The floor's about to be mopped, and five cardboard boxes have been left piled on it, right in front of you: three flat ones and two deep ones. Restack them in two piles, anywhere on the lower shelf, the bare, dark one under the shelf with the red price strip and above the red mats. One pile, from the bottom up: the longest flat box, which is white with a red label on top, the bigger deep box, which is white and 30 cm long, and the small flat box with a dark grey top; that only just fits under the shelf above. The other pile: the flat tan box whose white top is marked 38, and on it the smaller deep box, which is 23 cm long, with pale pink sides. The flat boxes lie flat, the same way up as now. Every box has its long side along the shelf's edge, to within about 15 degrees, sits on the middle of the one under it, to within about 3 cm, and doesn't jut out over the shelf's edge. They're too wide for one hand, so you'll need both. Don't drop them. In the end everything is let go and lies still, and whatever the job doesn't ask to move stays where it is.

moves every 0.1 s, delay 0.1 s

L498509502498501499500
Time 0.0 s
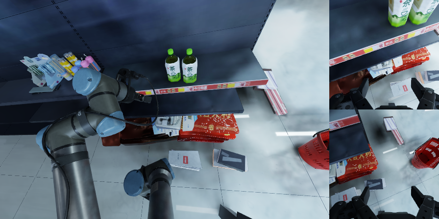C557 R619619268521588543591499458088 L449617342519588545592501460088

L492533506492502495500
L484565508483504490500
L479592506477505483500
L479605499475506475500
L484607490476504467500
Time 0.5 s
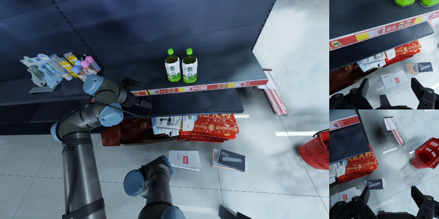C557 R619619268521588543591499458088 L443642344534591524588478457088

L490597482479502462500
L498581477484498460500
L503561478490494461500
L507542482494491466500
L506526488497491473500
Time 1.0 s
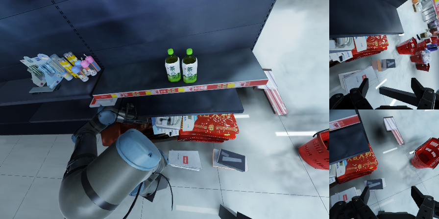C557 R619619268521588543591499458088 L441680336581559503557423471088

L504514494499494483500
L502506498500497492500
hold
hold
hold
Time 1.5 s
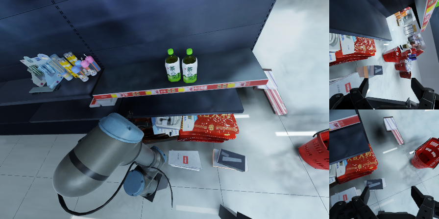C557 R619619268521588543591499458088 L443686334591541508542413476088

hold
L498502500
L494509502502501501500
L488519504506503502500
L482531505509505502500
L478541505512507502500
L474552505514508503500
L472560504517510504500
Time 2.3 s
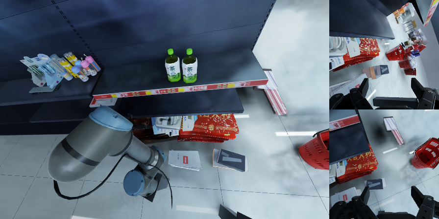C557 R619619268521588543591499458088 L436698335590543507542418462088

L472569501518511504500
L474576497519512504500
L477582493521512504500
L481586489522513504500
L488588484522514504500
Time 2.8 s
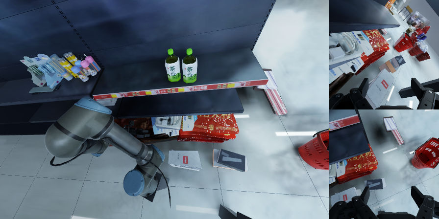C557 R619619268521588543591499458088 L424732335588547505538437432088

L494590479522515504500
L500588475522515504500
L506586472522515504500
L512581470521515504500
L518575468520515504500
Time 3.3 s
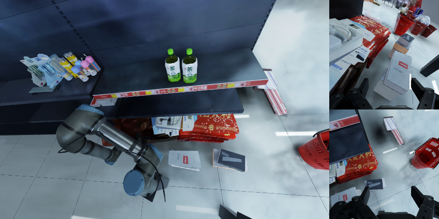C557 R619619268521588543591499458088 L423772324586551502522468408088

L522568468519515504500
L526560468518514503500
L528552470516512502500
L527543472514511502500
L525535476512509502500
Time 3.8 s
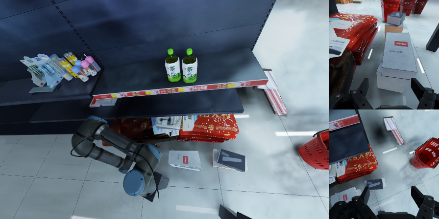C557 R619619268521588543591499458088 L433800310583555499501496400088

L521527481509508502500
L517519486507506501500
L510511491504504500500
L504505496
L501502499
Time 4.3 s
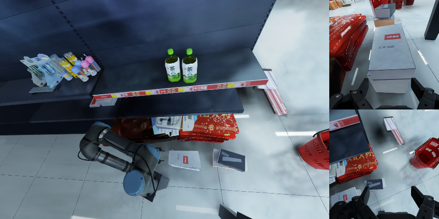C557 R619619268521588543591499458088 L441810303582557498491509401088

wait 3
R498505503499499501500
R493519511497496503500
R486541523494491507500
R479562531492486511500
R474579535491483516500
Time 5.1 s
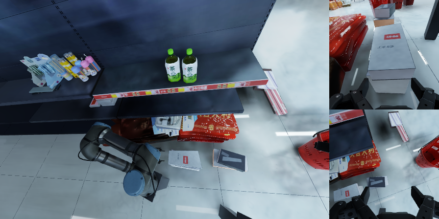C557 R616628273513591540594502465088 L441811303582557498491509401088

R470590532491481519500
R467597527493480522500
R464599518495480525500
R463595509499481527500
R464586500502484528500
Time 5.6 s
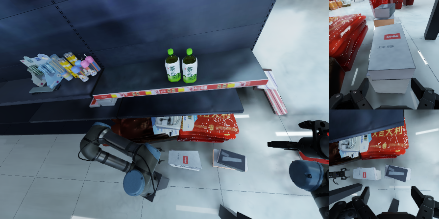C557 R601670285471592527594532493088 L441811303582557498491509401088

R466574492505487527500
R469560487506490526500
R473547485507493523500
R478534486508496519500
R484522488507498514500
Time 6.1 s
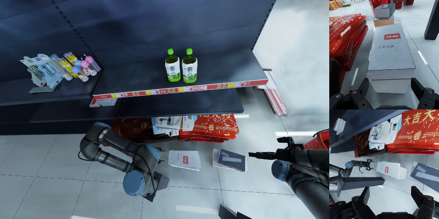C557 R586700281432569526573567514088 L441811303582557498491509401088

R490512492504499509500
R496505497502500504500
R499502499
hold
hold
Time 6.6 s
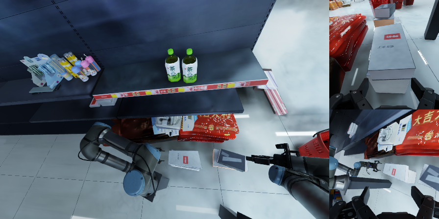C557 R583705279425560529566573518088 L441811303582557498491509401088

hold
R499503502500499499500
R497510506501496497500
R495520512503492494500
R491532519506488492500
R487543524508484489500
R482553527510481487500
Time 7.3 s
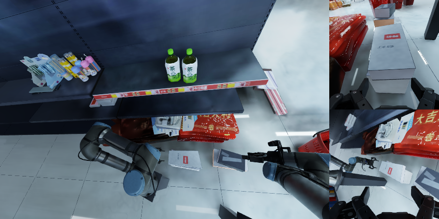C557 R581713284427565524569567529088 L441811303582557498491509401088

R478561530512478485500
R473569530514476484500
R469575530515474484500
R465580526516473484500
R461583523516472484500
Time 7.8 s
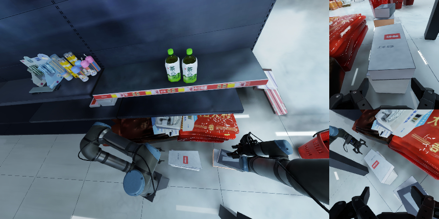C557 R569743297438577514564540565088 L441811303582557498491509401088

R458584517517472484500
R458582511518472484500
R459579504518473485500
R461574498517474486500
R464568493516475488500
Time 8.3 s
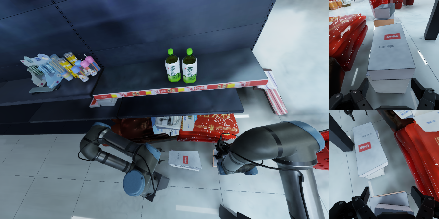C557 R550781303454588513534504594088 L441811303582557498491509401088

R469560488515477489500
R474552486514480491500
R480543485512483492500
R485534487510486494500
R490525489508490495500
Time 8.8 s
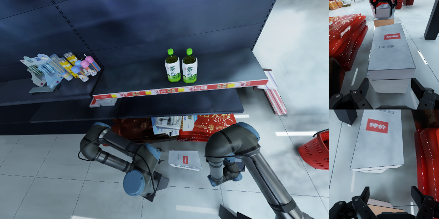C557 R538805298462591519500480598088 L441811303582557498491509401088

R494515494505494497500
R497506497502497499500
hold
hold
hold
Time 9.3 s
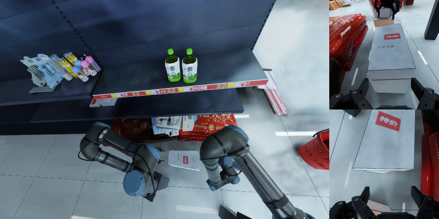C557 R536810295464591521492474596088 L441811303582557498491509401088

hold
R498505500500500500473 L500505499500500500472
R497510500500500500473 L501510499500500500472
R495513500500500500474 L502514498500500500473
R494513500500500500491 L502513498500501500487
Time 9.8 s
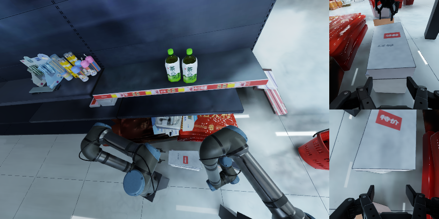C557 R535813295464591521492474596065 L441813303582557498491509401066

R495509500 L501509499
R496508500 L501508499
R496507500 L503508499
R495509500 L503509498
R495508500 L503508499
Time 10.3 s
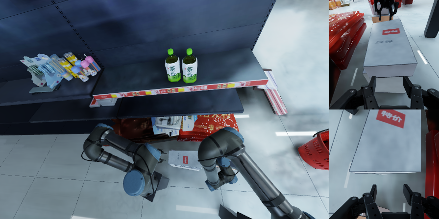C557 R533817295464591521492474596061 L442817302582557497490509401060

R495507500 L503508499
R495506499 L503507499
R495505499 L503506499
R495504500 L504504499
R494503500 L504503500
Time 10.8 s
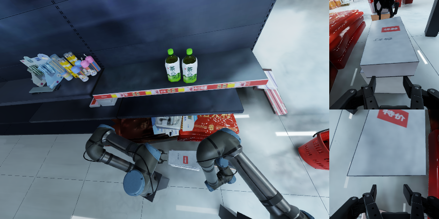C557 R531820295464591521492474596061 L444821301582557497490509401060

R494502500 L504502500
R495501499 L504502500
R496501500 L504502499
R496501500 L504502500
R496501500 L503501500
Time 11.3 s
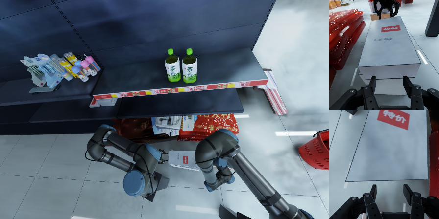C557 R529821295464591521492474596061 L446822301582557497490509401060

R497501500 L503501500
R497500500 L502500499
R497500500 L503500499
R497499500 L503499499
R497499500 L503499499
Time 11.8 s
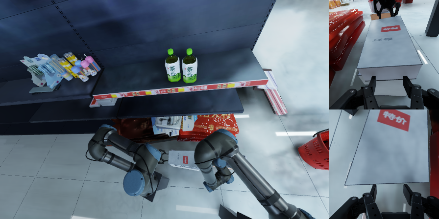C557 R528821295464591521492474596061 L447822301582557497490509401060

R497499501 L503499499
R496499501 L504499500
R497499501 L504499500
R496499501 L504499499
R496499501 L503499499
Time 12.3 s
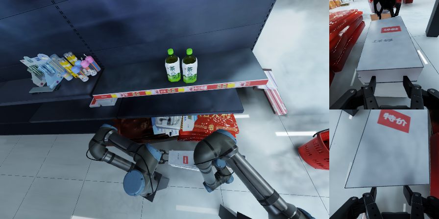C557 R527821295464591521492475596061 L448822301582557497490509401060

R496499501 L503499499
R497499501 L503499499
R497499501 L502499499
R497499501 L502499499
R498499501 L502499499
R498499501 L502499499
R498499501 L502499499
R498499501 L502499499
R498499501 L502499499
R497498501 L502499499
R497498501 L503499499
R496498501 L504499499
R496498501 L504498498
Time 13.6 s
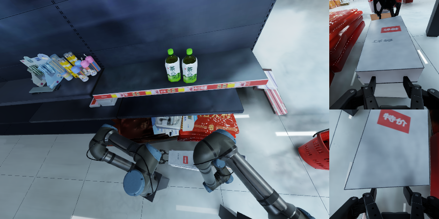C557 R526821295464591521492475596061 L449822301582557497490509401061

R496498501 L504498498
R495498501 L505498498
R495492502 L504493498
R495487502 L504487499
R493475505 L501475501
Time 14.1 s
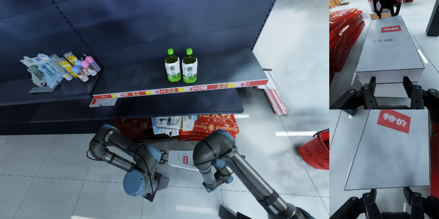C557 R526820295465591521492475596061 L449821301582558497490509401061

R491468508501499502500 L499468504
R485458515500498503500 L493458510
R481454519500497505500 L489454514499499498500
R476451525499497506500 L484452519
R474453527499497506500 L482455521498499497500
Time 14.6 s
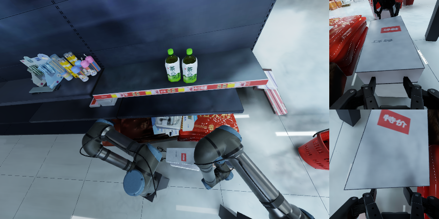C557 R522805300461590520491475596061 L445805305582557497491509401061

R472455530499498506500 L479457525498499498500
R471456531499497506500 L478458526498499497500
R470458532500497507500 L477460527
R471460531499497507500 L478462526
R474466527500498506500 L481468522499500498500
